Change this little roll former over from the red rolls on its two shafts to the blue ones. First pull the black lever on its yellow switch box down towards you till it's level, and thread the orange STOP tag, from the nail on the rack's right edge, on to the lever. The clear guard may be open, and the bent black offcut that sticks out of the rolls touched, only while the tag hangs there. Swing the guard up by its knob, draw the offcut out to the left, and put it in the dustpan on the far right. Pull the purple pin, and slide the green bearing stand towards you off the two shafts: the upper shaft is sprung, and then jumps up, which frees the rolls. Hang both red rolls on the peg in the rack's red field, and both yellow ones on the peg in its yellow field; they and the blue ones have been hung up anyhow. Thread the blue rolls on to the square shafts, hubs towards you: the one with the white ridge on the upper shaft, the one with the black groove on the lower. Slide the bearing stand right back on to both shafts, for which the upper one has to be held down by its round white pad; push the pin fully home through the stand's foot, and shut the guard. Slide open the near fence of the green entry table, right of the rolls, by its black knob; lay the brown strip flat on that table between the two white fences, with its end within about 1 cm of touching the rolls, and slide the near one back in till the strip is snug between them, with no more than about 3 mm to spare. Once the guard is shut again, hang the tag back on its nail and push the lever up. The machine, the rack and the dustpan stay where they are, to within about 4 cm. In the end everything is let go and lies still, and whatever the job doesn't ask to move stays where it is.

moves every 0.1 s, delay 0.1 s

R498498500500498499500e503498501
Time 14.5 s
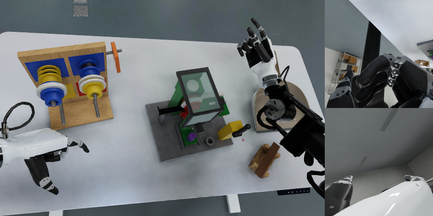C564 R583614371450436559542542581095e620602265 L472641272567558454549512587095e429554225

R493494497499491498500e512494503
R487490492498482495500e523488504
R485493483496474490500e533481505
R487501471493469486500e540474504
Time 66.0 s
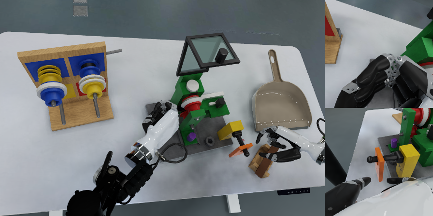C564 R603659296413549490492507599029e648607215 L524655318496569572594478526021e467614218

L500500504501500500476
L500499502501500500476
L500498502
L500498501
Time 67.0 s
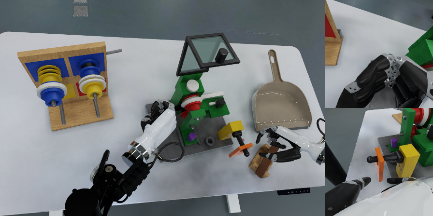C564 R603659296413549490492507599029e648607215 L522655318496568573594478526002e466614218

L489500496
L488500496
L486500496
L489501496e500500491
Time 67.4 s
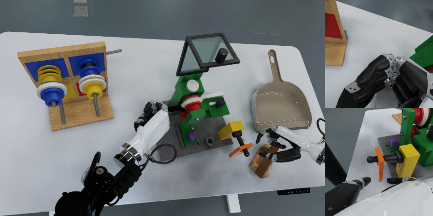C564 R603659296413549490492507599029e648607215 L517655317496568573594478526002e463613216

L490501496e501501490
L494502494
L492501496
L491501497
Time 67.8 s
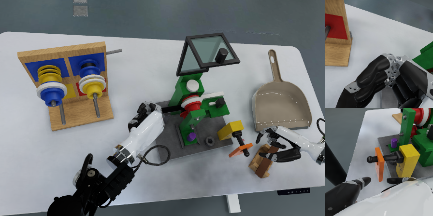C564 R603659296413549490492507599029e648607215 L513655316496568573594478526002e463613213

L492501497
L493501497
L492496497e501500491
L490491496e500500489
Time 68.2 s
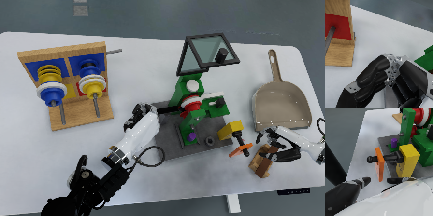C564 R603659296413549490492507599029e648607215 L510654315496568573594478526002e461612212

L493491494
L492493495
L495497497
L499500498
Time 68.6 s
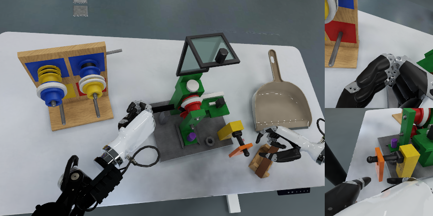C564 R603659296413549490492507599029e648607215 L507651314496568573594478526002e460611209

hold
hold
R492486504500493504500
R484471508500487507500
R486460514500485507500
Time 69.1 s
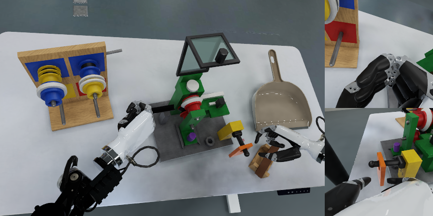C564 R600655296412545483485508599029e649607218 L507651314496568573594478526002e460611209

R490456513499485508500
R488453515499487507500
R483453516498488506500e509481540
R473456515497489505500e503483540
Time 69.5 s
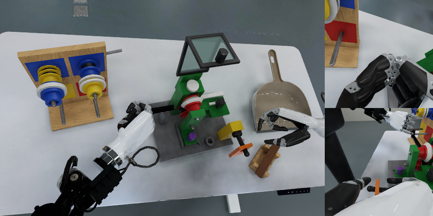C564 R594637300413533464464508593030e652603232 L507651314496568573594478526002e460611209

R470462515495491502500
R466469509494493500500
R465476505493495498500
R470483501493495497500
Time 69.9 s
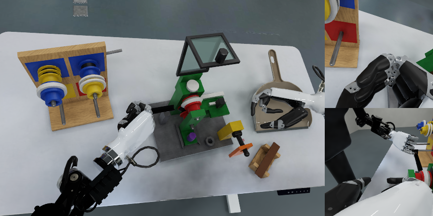C564 R581623304417526451454515587030e650598247 L507651314496569573594478526002e460611209

R477490499492496492500
R480494497490498488500
R488497496491499486500
R495501495492500485500e503473519
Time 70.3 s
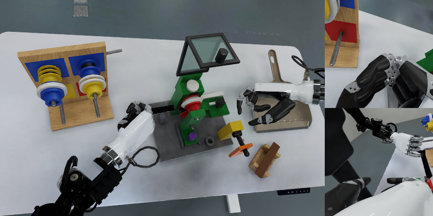C564 R572620303422528444454534582030e649591256 L507651314496569573594478526002e460611209

R503503496492502485500e508467516
R511502498493504484500
R515502499494505484500
R518501499494505485500
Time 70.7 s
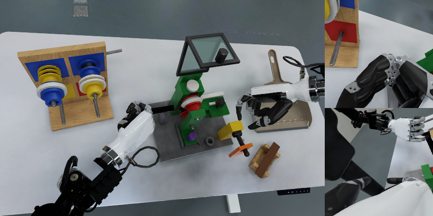C564 R573622301427537443467554577030e651579262 L507651314496569573594478526002e460611209

R521499501495506485500
R522497504497507487500
R517495504499505490500
R513496503499504493500
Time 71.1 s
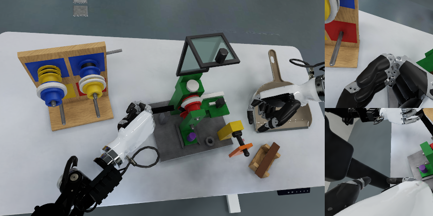C564 R581622300430546445485565574030e653563265 L507651314496569573594478526002e460611209

R510496502499503495500
R509497501500503495500
R508497501500502496500
R507497501499502497500
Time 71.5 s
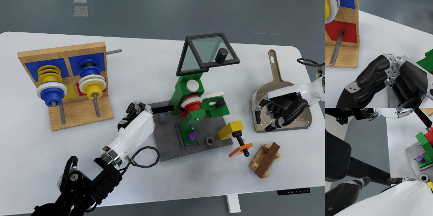C564 R585621300431550448493567574030e653554266 L507651314496569573594478526002e460611209

R507498501499503496500
R508498502499503496500
R504497501
R502498502
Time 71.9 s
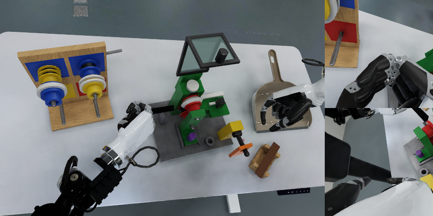C564 R588621300432552449499569572030e653550266 L507651314496569573594478526002e460611209

Re498494500
Re498494500
hold
hold
